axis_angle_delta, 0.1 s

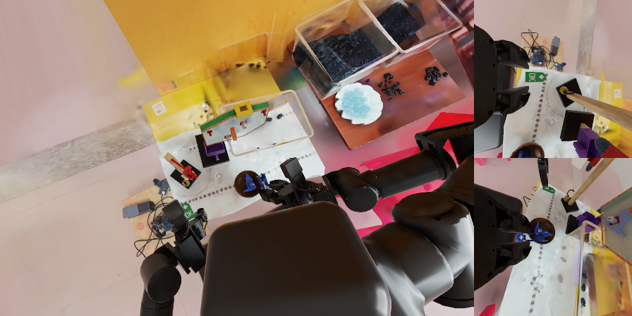R 211 -127 74, 46 31 -84, 18 -95 -25, 21. L 245 170 43, 42 3 -91, 7 -100 -1, 47. Camera 158 26 900, 24 -13 -96, -45 -89 1

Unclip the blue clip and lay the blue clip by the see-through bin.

right position: 0.6 -2.1 0.1; rotation: -0.25 0.93 -0.26 7.7; gripper: 0.0
left position: 0.0 0.0 0.0; rotation: -0.70 -0.50 0.51 0.1; gripper: 4.9
